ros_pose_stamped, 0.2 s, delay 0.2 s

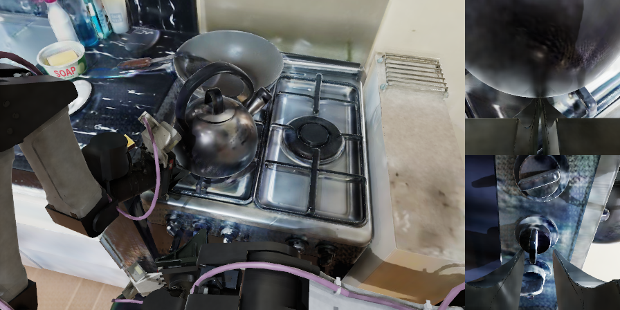R 228 88 -112, 99 13 -9, 9 5 99, 30. L 344 130 -25, 70 -63 -34, -67 -74 0, 1. Camera -77 -4 549, 63 4 -77, 4 -100 -2
right_pose: {position: {x: 0.2282, y: 0.0884, z: -0.1121}, orientation: {x: 0.476, y: 0.565, z: 0.498, w: 0.453}}
right_gripper: {position: 0.0299}
left_pose: {position: {x: 0.3440, y: 0.1299, z: -0.0247}, orientation: {x: 0.763, y: -0.296, z: 0.537, w: 0.206}}
left_gripper: {position: 0.0009}

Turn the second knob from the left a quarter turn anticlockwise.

right_pose: {position: {x: 0.1922, y: 0.1087, z: -0.1139}, orientation: {x: 0.447, y: 0.589, z: 0.519, w: 0.429}}
right_gripper: {position: 0.0297}
left_pose: {position: {x: 0.3388, y: 0.1362, z: -0.0222}, orientation: {x: 0.763, y: -0.296, z: 0.537, w: 0.206}}
left_gripper: {position: 0.0000}
